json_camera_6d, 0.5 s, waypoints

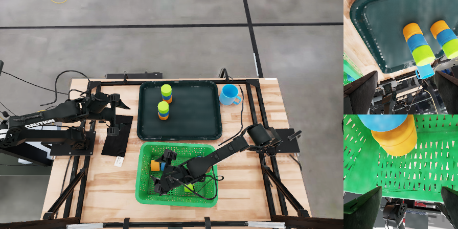R -77 240 907, -72 3 69, -25 92 -30, 62. L -197 7 927, 70 8 71, 0 -99 11, 61. Camera 1036, -1 -42 -91
{"right": {"position": [-0.077, 0.240, 0.907], "rotation": [0.646, 0.386, 0.659, -0.251, 0.922, -0.295], "gripper": 0.062}, "left": {"position": [-0.197, 0.007, 0.927], "rotation": [-0.716, 0.079, 0.693, 0.000, -0.994, 0.113], "gripper": 0.061}}

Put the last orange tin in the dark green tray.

{"right": {"position": [-0.080, 0.246, 0.949], "rotation": [0.870, 0.031, 0.492, 0.027, 0.994, -0.110], "gripper": 0.062}, "left": {"position": [-0.197, 0.007, 0.927], "rotation": [-0.716, 0.080, 0.693, 0.000, -0.994, 0.114], "gripper": 0.062}}
